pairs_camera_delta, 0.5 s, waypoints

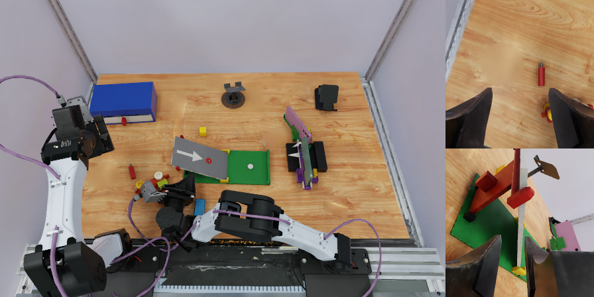R -110 95 994, 3 -85 53, 47 -45 -76, 25. L -367 -6 895, -22 -19 96, 94 -30 16, 59. Camera 958, -2 -52 -85

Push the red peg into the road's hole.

R: position x=-11 y=+6 z=-21 rotation rx=+0.3 ry=-1.6 rz=+0.9 grip=+1 | L: position x=+0 y=+0 z=+0 rotation rx=-0.1 ry=+0.0 rz=+0.1 grip=+1
